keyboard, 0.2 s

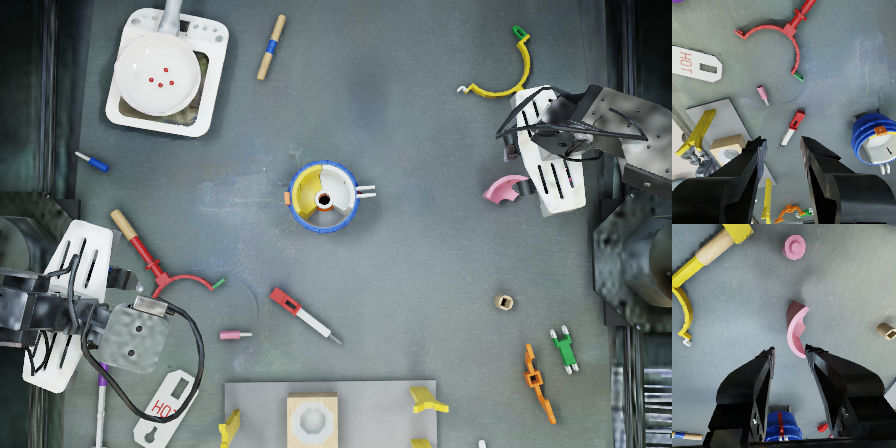R 243 760 121, 1 100 -9, 20 -9 -97, 29. L -220 616 -42, 25 96 -8, 28 1 96, 24. Camera 849, 0 100 7, 100 0 0

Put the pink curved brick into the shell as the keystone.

R> f11 s1
